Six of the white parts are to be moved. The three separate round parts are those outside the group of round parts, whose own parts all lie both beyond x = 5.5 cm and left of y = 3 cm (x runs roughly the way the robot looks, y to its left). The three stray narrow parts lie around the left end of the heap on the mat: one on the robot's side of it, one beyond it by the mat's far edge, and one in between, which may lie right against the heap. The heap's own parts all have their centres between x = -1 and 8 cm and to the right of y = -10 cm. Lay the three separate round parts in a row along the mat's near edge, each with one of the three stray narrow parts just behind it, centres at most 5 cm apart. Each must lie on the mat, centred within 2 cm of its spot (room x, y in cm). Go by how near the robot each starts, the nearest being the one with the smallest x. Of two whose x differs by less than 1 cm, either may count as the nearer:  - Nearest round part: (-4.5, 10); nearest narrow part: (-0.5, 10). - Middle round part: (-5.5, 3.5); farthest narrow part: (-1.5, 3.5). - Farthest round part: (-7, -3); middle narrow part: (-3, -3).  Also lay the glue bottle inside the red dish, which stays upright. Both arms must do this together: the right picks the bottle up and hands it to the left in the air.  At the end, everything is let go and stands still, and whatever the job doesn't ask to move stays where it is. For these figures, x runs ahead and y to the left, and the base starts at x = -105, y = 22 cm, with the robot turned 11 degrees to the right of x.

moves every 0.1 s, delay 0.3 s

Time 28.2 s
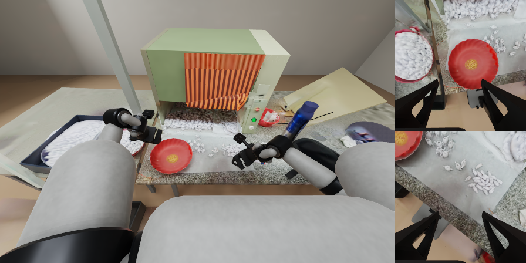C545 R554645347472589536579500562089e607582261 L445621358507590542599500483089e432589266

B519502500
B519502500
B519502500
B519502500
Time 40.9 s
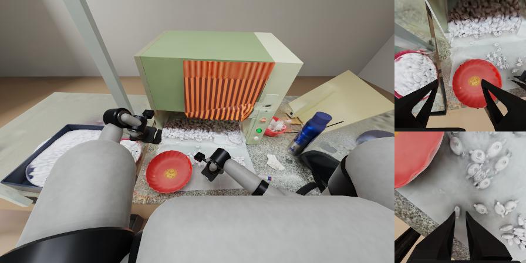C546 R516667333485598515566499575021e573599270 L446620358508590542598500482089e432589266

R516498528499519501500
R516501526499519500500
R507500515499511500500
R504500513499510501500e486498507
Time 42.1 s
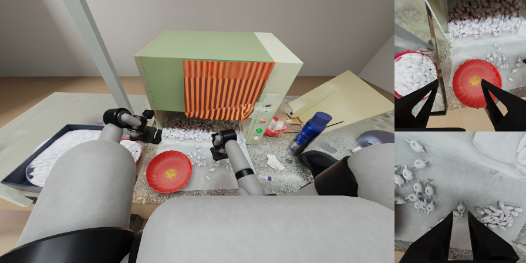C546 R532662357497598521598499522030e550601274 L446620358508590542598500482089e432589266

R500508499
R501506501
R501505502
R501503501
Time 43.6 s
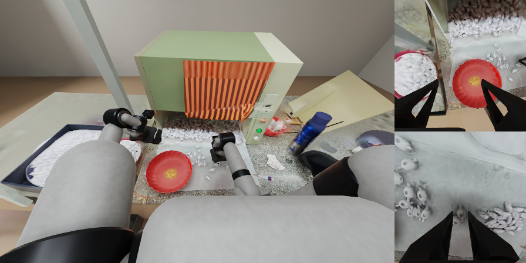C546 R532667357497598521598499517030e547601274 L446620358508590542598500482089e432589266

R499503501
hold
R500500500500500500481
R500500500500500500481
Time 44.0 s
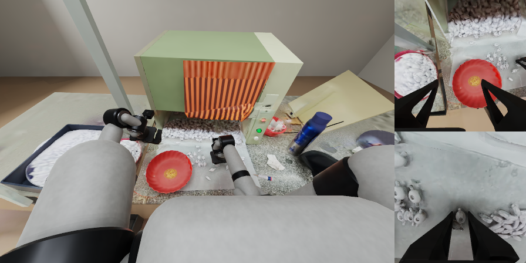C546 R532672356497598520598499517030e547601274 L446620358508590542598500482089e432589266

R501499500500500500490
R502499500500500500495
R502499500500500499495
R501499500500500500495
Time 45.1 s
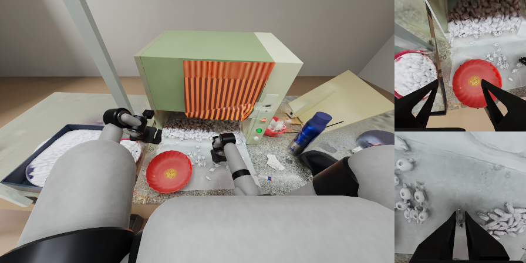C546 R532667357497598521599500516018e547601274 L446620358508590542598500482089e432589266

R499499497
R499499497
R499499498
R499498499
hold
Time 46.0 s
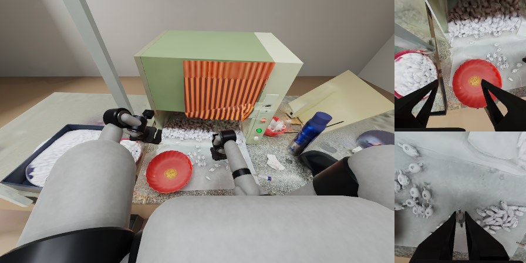C546 R531664357497598521599500517018e549602273 L446620358508590542598500482089e432589266

R510505458499485498500
R506503467498488500500
R505501469499488500500
R505498468500486500500
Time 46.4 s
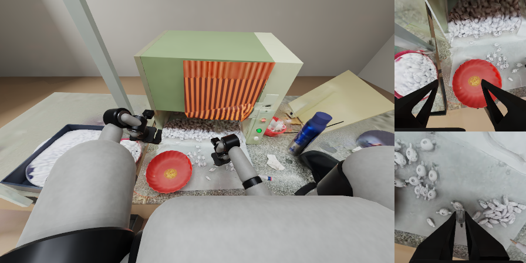C546 R532662347494597522593498536018e560604267 L446620358508590542598500482089e432589266

R502500470499488500500
R505505474499489500500
R502504479500488501500
R501504482501488501500
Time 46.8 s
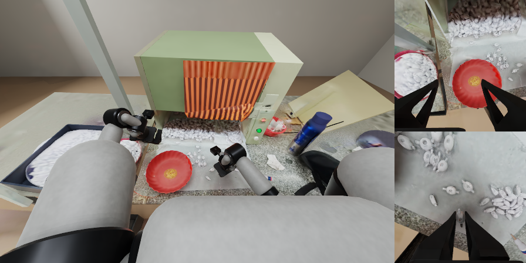C546 R533662336490598519586498551018e572603261 L446620358508590542598500482089e432589266

R501502490501492500500
R500503498501493501500e517487509
R498504503501492501500e517485515
R505505506502493499500
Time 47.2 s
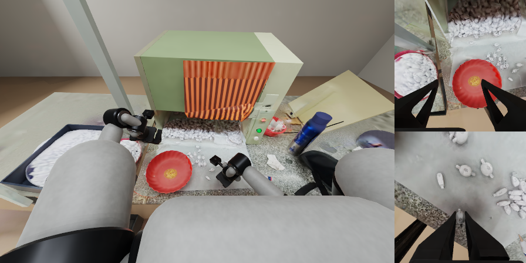C546 R534666324488598515576499565018e583600257 L446620358508590542598500482089e432589266

R504505504502494500500
R500505502501493501500
R501504502501495500500
R502502505
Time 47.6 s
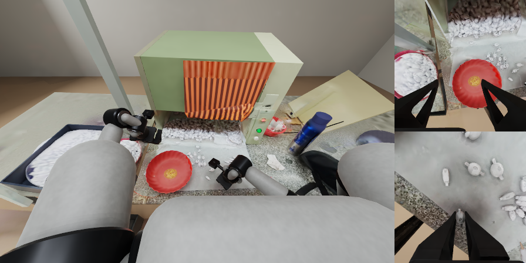C546 R533668323485598514569500573018e588596260 L446620358508590542598500482089e432589266

R500502505
R499502503500500500514
R498499503500500501512
R498498503501499501508
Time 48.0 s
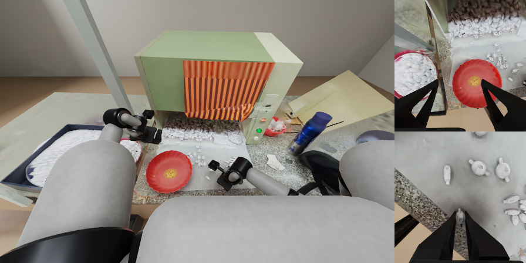C546 R534670323485598514565500576018e590594262 L446620358508590542598500482089e432589266

R498497504
R497497504
R497497504
R498497503
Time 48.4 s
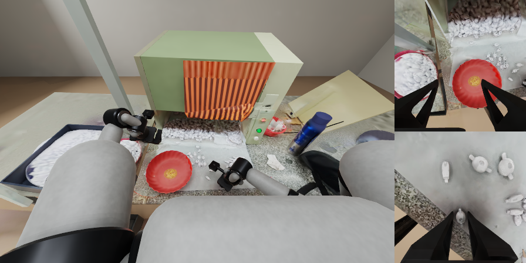C546 R534671323485598513565500576029e590594262 L446620358508590542598500482089e432589266

R499498502
R499498502
hold
hold
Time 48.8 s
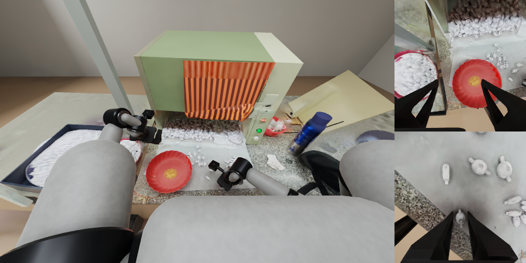C546 R534671323485598514565500576029e590593262 L446620358508590542598500482089e432589266

hold
R501482502500497500500
R502466504500493500500
R510469520500490499516
R517484531500488498516
R520493533501489498510
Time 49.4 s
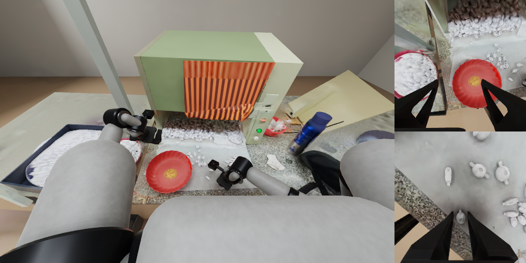C546 R533667324483598513562500578029e591592264 L446620358508590542598500482089e432589266

R518494533501489499500
R516497531501489499500
R516498529501491499500
R510497519500495499500
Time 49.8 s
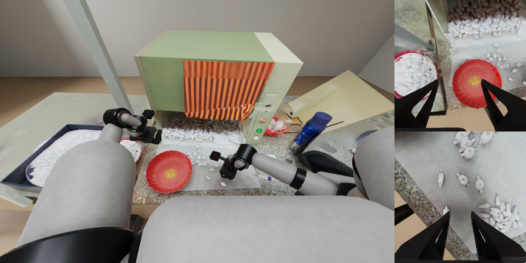C546 R537661334481598510548501588044e597581275 L446620358508590542598500482089e432589266

R506503512500494499500
R502509509500491500500
R503509509500492500500
R502506509500494500500
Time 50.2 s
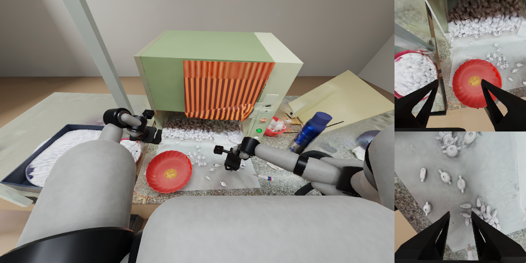C546 R543661344481598508538499593044e598574281 L446620358508590542598500482089e432589266

R500503506500495500500
R499504502
R498505500
R498507499
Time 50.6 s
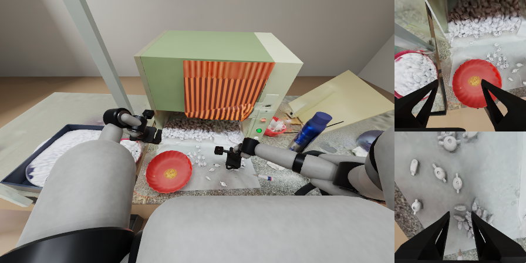C546 R545665347481598506528500596044e596572283 L446620358508590542598500482089e432589266

R497507499
R498506500
R498504499
R498502498
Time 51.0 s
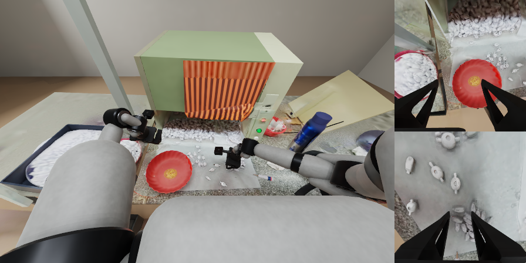C546 R545666348481598506526499596044e595572284 L446620358508590542598500482089e432589266

R499501498
R498501499
R499501499
R499501499
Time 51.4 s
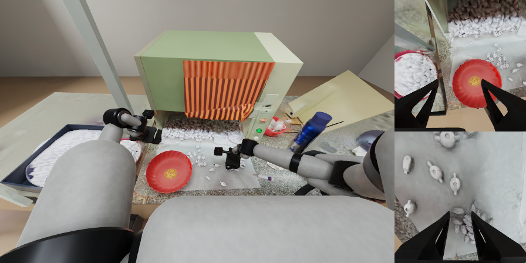C546 R545668348481598506526499597044e595573284 L446620358508590542598500482089e432589266

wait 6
R499503499
R498508498
R499509498
R499507499
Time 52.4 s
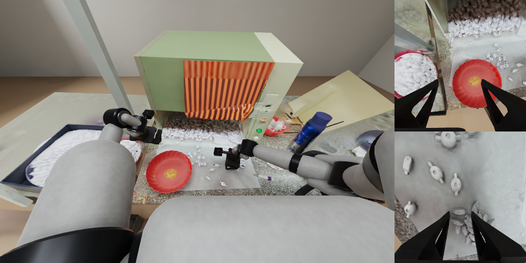C546 R544668348481598506526500596044e595574284 L446620358508590542598500482089e432589266

R500502502
R500500502
R500499501501500500480
R500499501501500500480
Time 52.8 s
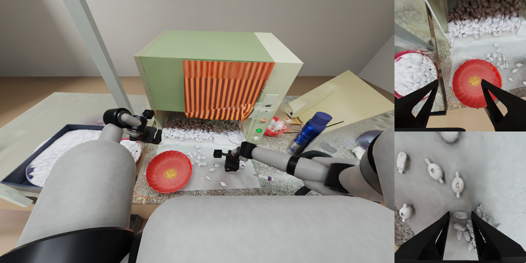C546 R544672347481598505526500596044e593575284 L446620358508590542598500482089e432589266

R500499500500500500489
R500498499500500500494
R500497499500500500494
R501498499500500500494
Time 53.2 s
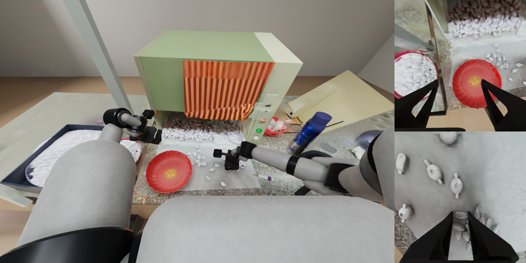C546 R544671347480598505526500597030e593575284 L446620358508590542598500482089e432589266

R500494500500500500504
R500489500
R501479500
R504473499
R505480501
R504491501
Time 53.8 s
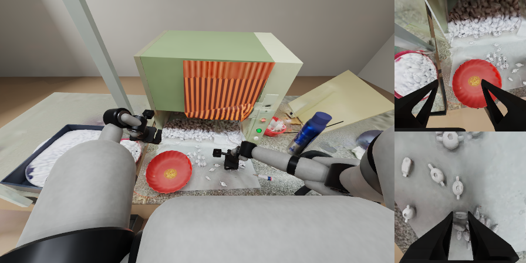C546 R543669347479598506526500597030e594575284 L446620358508590542598500482089e432589266

R503498497
R503499496
R503499496
R502499496
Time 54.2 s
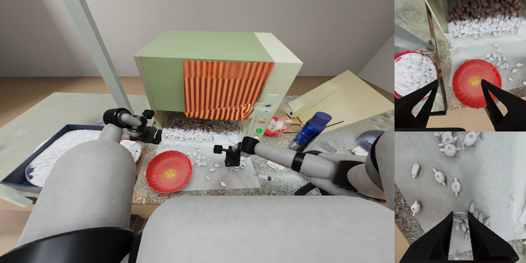C546 R543663349479598507526498597030e596572284 L446620358508590542598500482089e432589266

R501499498
hold
hold
hold
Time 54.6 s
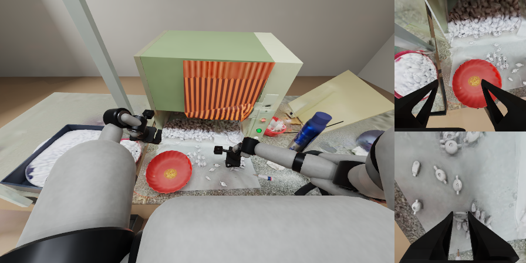C546 R544664347480598506526499596030e596572284 L446620358508590542598500482089e432589266

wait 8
R486498495
R471498490500499500500
R464498490
R461497492501497502500
R464498491
R461499488501498500500
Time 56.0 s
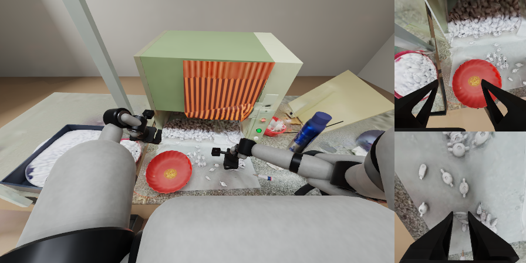C546 R539664344481598504526501597030e595573284 L446620358508590542598500482089e432589266

R470498493
R470499491501498502500
R468499491
R462500486500498501500
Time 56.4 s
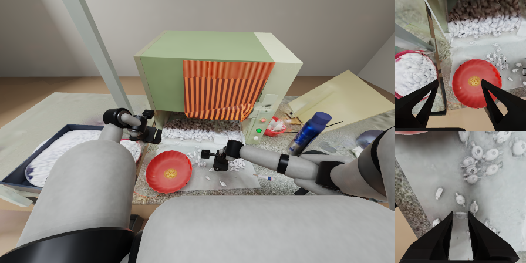C546 R526663341481598504524500597030e589576287 L446620358508590542598500482089e432589266

R469499490
R475501493
R477504494501500499500
R473505489
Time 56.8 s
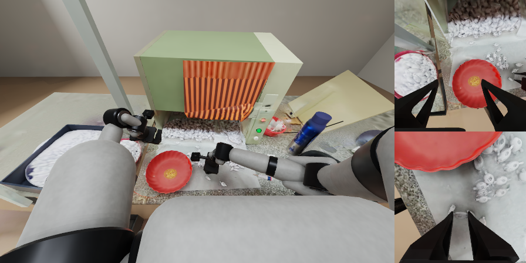C546 R513662337479598504521500598030e582580288 L446620358508590542598500482089e432589266

R474501491
R486506496501499500500
R493511497
R495512497
